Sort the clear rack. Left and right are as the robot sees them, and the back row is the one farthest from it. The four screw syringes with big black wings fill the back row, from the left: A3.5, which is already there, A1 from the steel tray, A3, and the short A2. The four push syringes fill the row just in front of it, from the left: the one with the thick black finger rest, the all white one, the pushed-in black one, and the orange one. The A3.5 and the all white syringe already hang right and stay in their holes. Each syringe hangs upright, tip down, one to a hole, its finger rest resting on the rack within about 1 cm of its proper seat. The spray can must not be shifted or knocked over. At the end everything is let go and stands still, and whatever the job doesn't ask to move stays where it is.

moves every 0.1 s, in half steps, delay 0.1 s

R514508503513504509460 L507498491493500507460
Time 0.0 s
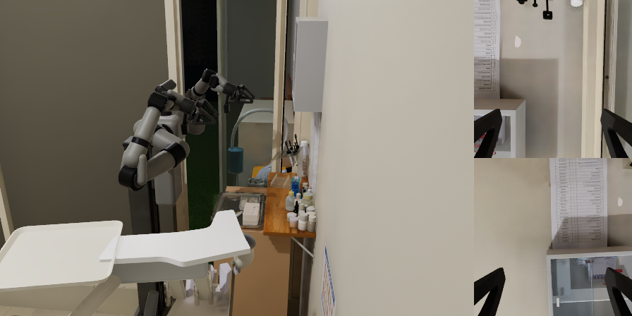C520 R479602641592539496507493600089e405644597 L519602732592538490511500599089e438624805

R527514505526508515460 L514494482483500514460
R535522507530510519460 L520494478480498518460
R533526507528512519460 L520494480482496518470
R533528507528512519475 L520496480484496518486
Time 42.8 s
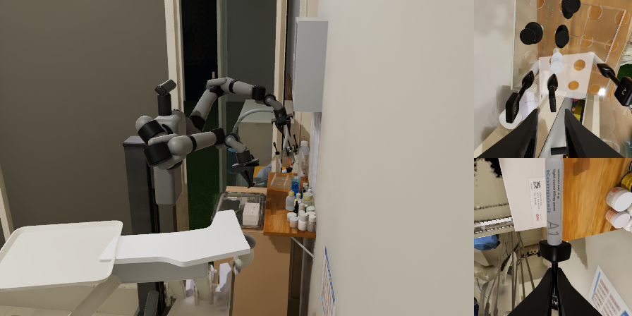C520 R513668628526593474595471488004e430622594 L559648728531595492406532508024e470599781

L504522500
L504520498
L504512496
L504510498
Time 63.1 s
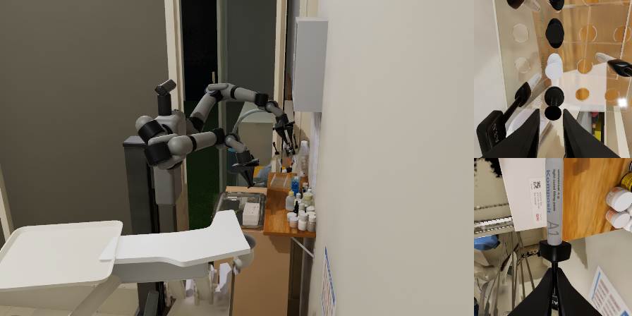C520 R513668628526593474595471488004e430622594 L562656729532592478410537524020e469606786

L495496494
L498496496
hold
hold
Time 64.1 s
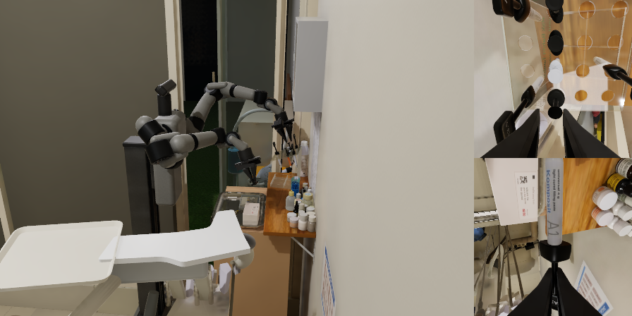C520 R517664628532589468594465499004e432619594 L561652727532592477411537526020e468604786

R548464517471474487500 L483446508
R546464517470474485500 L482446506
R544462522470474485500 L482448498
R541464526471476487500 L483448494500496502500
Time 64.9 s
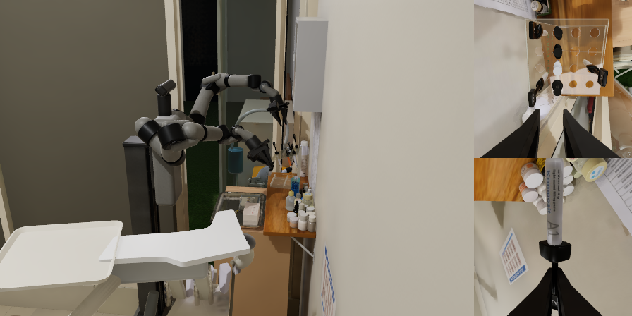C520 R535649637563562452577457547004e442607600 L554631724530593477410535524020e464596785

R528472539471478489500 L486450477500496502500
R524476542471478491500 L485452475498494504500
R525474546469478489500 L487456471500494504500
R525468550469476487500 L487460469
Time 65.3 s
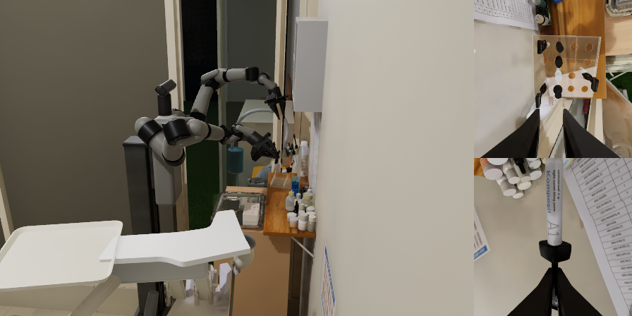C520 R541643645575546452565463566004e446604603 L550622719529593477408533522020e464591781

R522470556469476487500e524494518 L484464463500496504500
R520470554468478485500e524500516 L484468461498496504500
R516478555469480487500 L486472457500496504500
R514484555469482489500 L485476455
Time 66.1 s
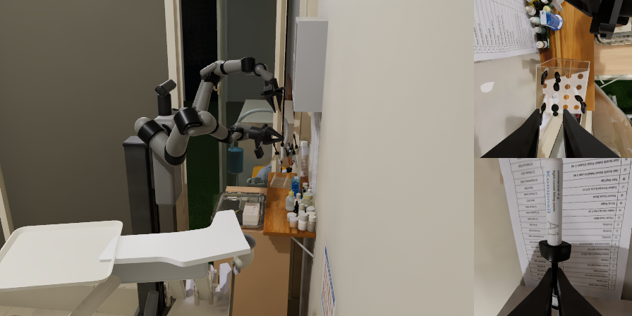C520 R547629668594507467533490594004e455597613 L544610701525594478406529520020e466581769

R500492558473484489500 L492496461
R499488550475486489500e517508512 L499512472500496502500
R498486538479490488500e512520503 L504518481
R500496518491496495500 L505510491
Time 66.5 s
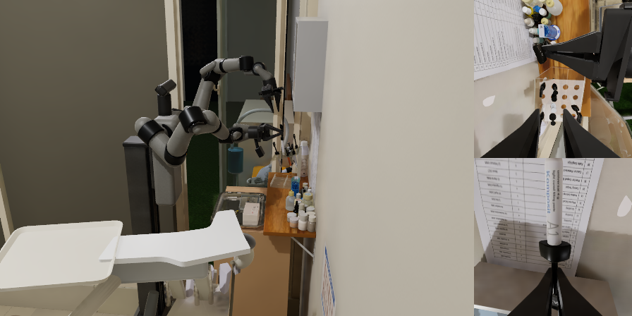C520 R547626680597492479522506597004e459597616 L541609694524595478406528519020e466578764

R499504512494498497500 L506510499
R498496522491496495500 L506510501
R498498522489496495500e510522499 L506512501
R498496516491496495500e507528493 L506510501
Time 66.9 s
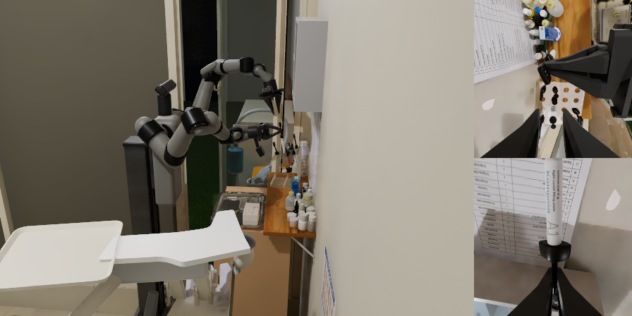C520 R547625684598487483519512597004e460598617 L542610693524595478406529519020e467579763

R499502508496498496500 L504510502
R501502506496500496500 L504510500
R501498508496500496500 L504510500
R501502510494498499500e506514499 L504512502
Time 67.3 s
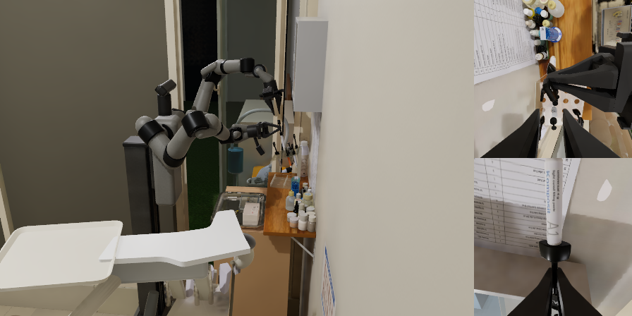C520 R546624687598483486517515597004e461601616 L542611692525594478406529519020e467579763

R499500510494498497500e504518496 L504510502
R499502506 L502508502
L502508502
L502508502
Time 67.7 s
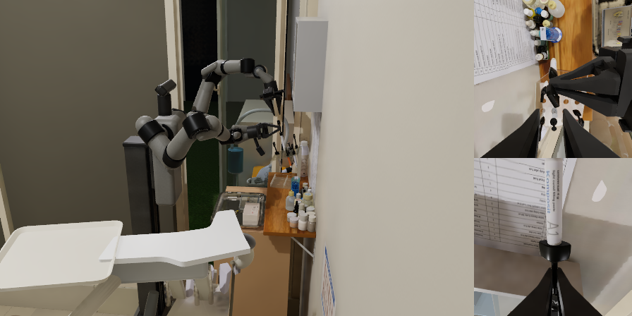C520 R546625688598482487516518597004e462602616 L542611692525594478406529518020e468579763

L502508502
L502506502
hold
hold
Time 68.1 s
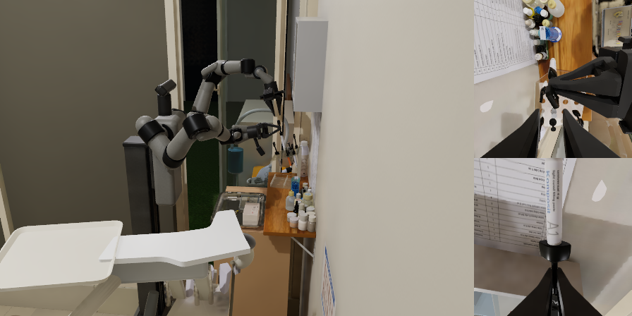C520 R546624688597482487516518597004e462603616 L543612692524595478406528518020e468579762

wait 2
L502506500496486504500
L502512500493472509500
L502512496493466509500
L504506496493466509500
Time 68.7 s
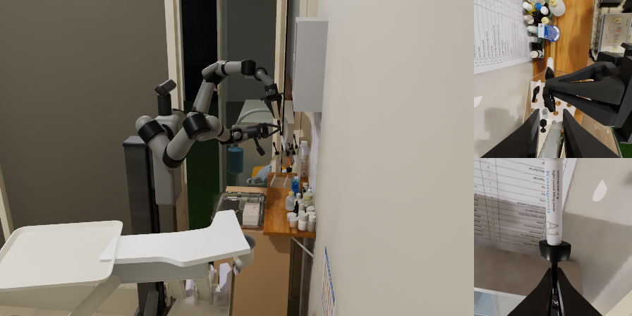C520 R546624688597482487516518597004e462603616 L543615693523595479403524504020e469579761

L504508496493468509500
L504510498491468509500
L504510496494482505500
L505510493
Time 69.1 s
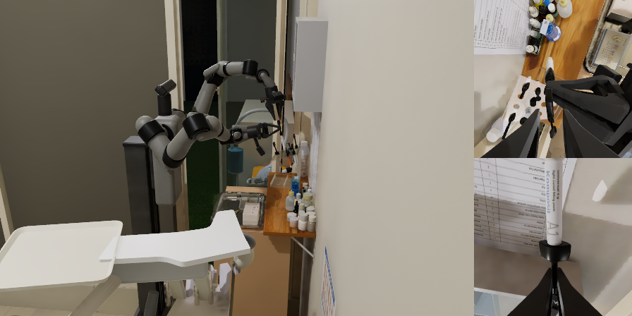C520 R546624688597482487516518597004e462603616 L543617692522595479404518481020e471580756

L503510494
L504510496
L504508496
L502504498498500500495
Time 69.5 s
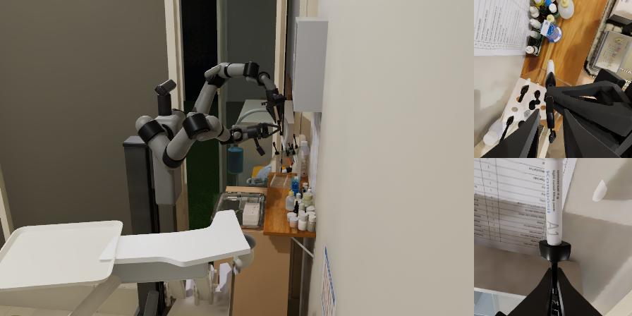C520 R546624688597482487516518597004e462603616 L544620692522595479404518480020e472581756

L500498498498500500495
L500496500500500500493
L500494500500500498494
L500494500500500498495
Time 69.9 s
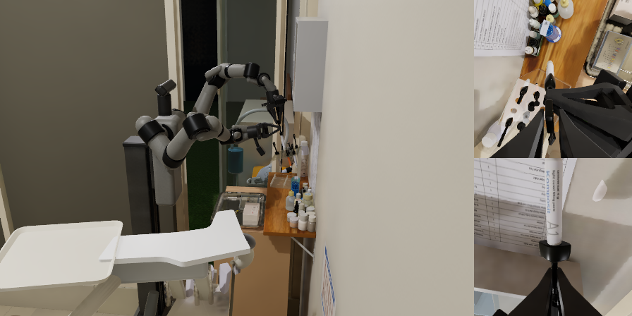C520 R546624688597482487516518597004e462603616 L544621691522595479404518480011e473582756

L500494500498500500495
L500496498498500500495
L500496498500500500495
L500496500
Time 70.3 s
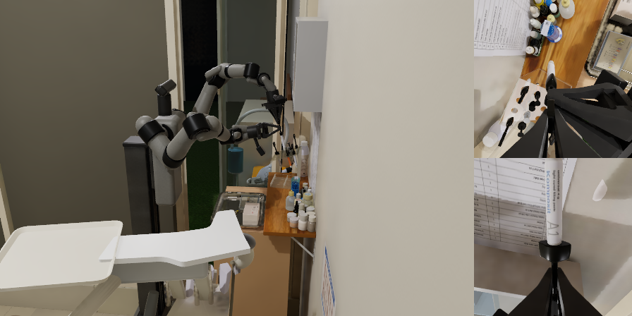C520 R546624688597481487516518597004e462603616 L544621692522595479404518480005e473582756

hold
L500500500500500500506
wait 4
R500500500500500502523
R502500500500500502523
R500500502500500500514
hold
hold
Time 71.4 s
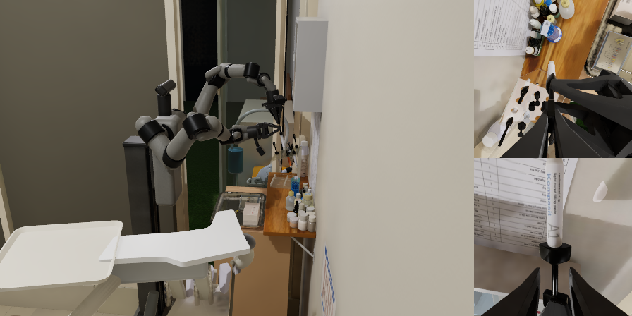C520 R546625688597482487517518597026e462603616 L544621692522595479404518480005e473582756

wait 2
R478502502
R456506506
R457504476
R474496442
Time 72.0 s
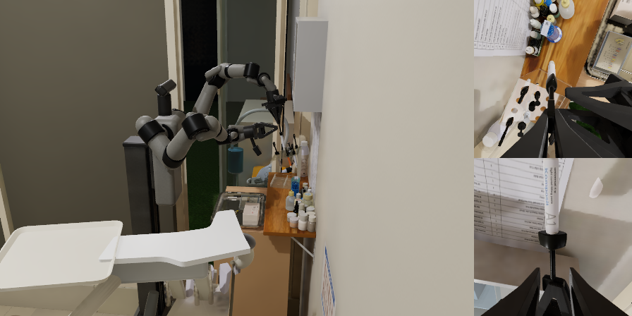C520 R541625689598482488516518597026e460603615 L544621692522595479404518480005e473582756

R493492448e459528454
R503504466511504507500e479530472 L492492501505510491500
R507522467522506516500 L484484502512522481500
R510528457528512519500 L495482529514526480500
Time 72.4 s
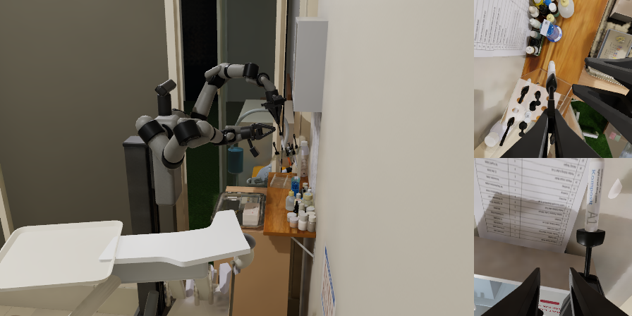C520 R540625680598485484518514597026e454607608 L543620691524595481404521484005e472581757

R508520461528510517500 L516484559515524486500
R506516475517506510500 L517492553510512495500
R504516476517506510500 L517496549508510497500
R503520472524508514500 L520496554512518495500
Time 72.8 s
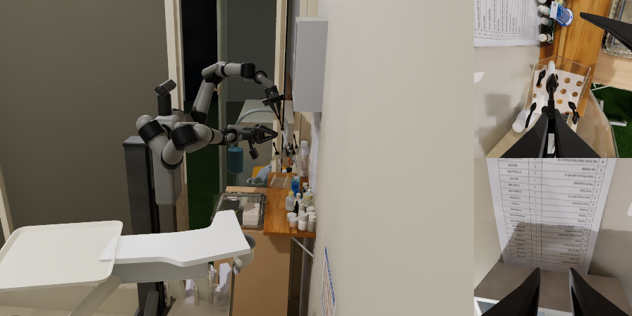C520 R541629673597499476524501597026e451610605 L546618700530594485405530500005e468580764

R504516476519508510500 L517496551510512495500
R503516474519508510500 L517498553510510497500
R501522470524510514500 L520498558514518497500
R501516474519508508500e491498493 L517498549510514497500
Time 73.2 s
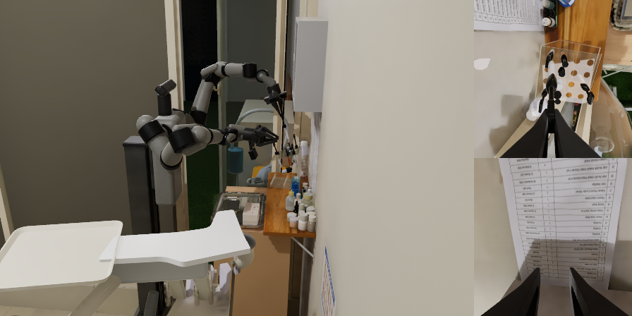C520 R541632668595510471530490595026e450612604 L550617710532594489407533513005e466581769

R500518476519508508500e491496495 L521504550508510499500
R497524472521508512500 L525512552512516499500
R498514480517506508500 L520514542510510501500
R498512482515506507500 L518524520503502506500
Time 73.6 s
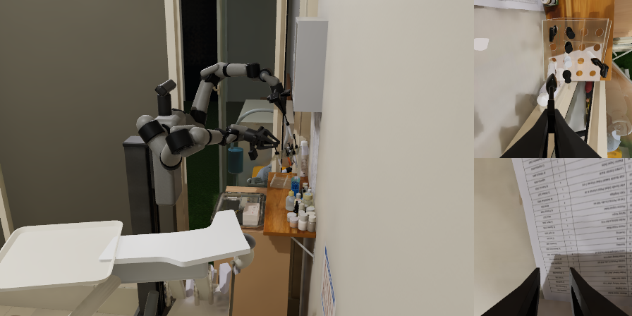C520 R542635662592521466538479590026e448613602 L554617720533594493409533524005e465583773

R496516484515506507500 L520534500503502508500
R498516482515506507500e494496497 L520542496503500508500
R499512486513504505500e496492498 L516540496503500508500
R499508490508504503500 L512528499503502506500
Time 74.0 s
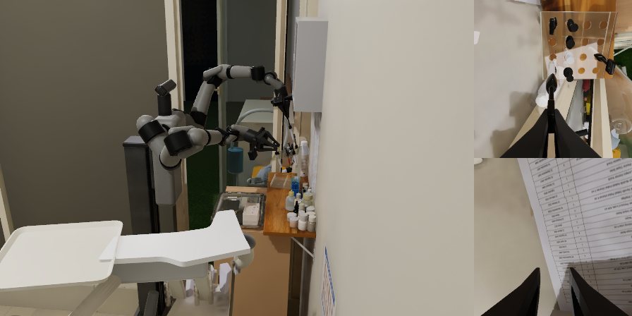C520 R541638659589529465543472586026e447614602 L558622721529595495408530525005e468584772

R497510492509504505500 L508520499
R497514490509504505500 L504518500
R497512488509504505500 L504514500
R497510488508504503500 L504514500
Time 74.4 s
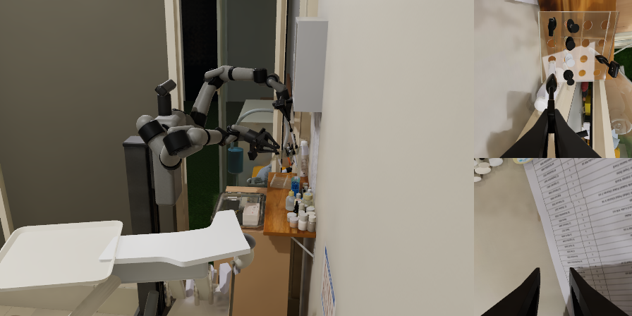C520 R541639657587533464546469583026e446614601 L559625720528596495408528526005e469585771

R497510490510504503500 L504514500
R497512492510504503500e496494498 L504514500
R497508492508504503500e498490500 L504514500
R500504496 L502510502
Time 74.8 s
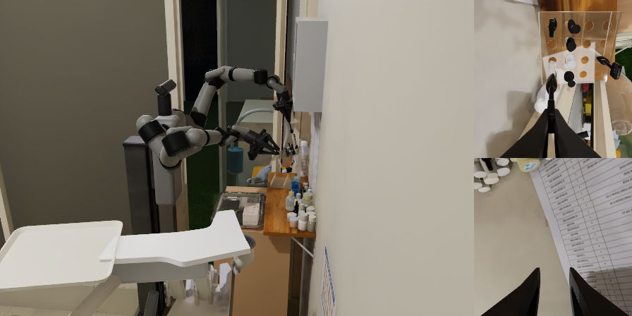C520 R540641655585537463550464579026e445614601 L560626720528596495408528526005e470586771

L502508502
R498504500 L500506502
L500506502
R498504502 L500506502
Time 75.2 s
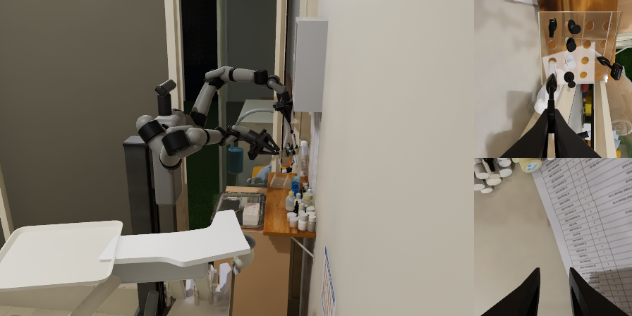C520 R540641654585538463551464578026e445613601 L560627720528596495408528526005e470586771

L500506500
hold
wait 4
L502508502
L505514506
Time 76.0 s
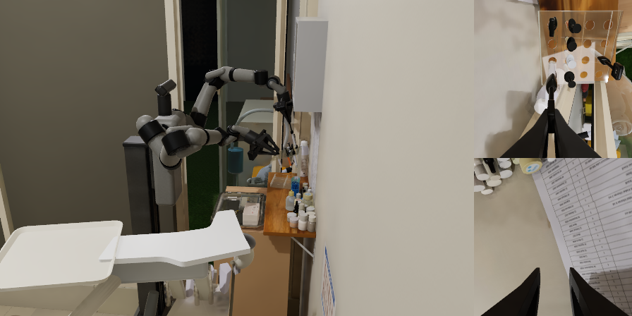C520 R540641654585538463550464578026e445613601 L560627720528596495408528526005e470586771

L504518504
L502518500
L502514500
L502514500
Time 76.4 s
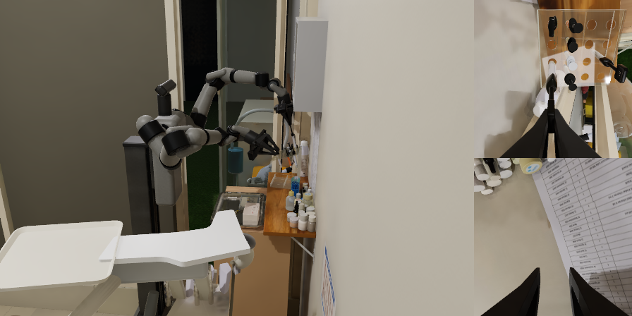C520 R540641654585538463550464578026e445613601 L561630721527596494407528526005e471587771

L504514500
L504516498
L502510498
L500504500e504512504
